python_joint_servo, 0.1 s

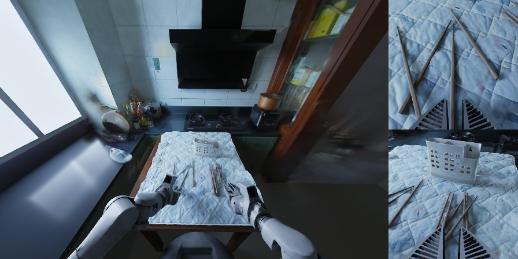R joints -106 -8 -3 -152 -1 -39 6, 378 -160 123, 81 19 -56, 22 -97 0, 20. L joints 75 28 12 -139 -38 64 23, 411 117 31, 60 -22 -77, -34 -94 1, 19. Base. Camera 54 23 699, 84 0 -55, 0 -100 0
right.servo_j([-1.853, -0.146, -0.046, -2.647, -0.013, -0.674, 0.096])
right.gripper.move(0.020)
left.servo_j([1.316, 0.495, 0.213, -2.422, -0.668, 1.112, 0.399])
left.gripper.move(0.019)
base.move(0.000, 0.000, 0.000)

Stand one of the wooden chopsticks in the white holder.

left.servo_j([1.304, 0.502, 0.230, -2.391, -0.664, 1.085, 0.395])
left.gripper.move(0.020)
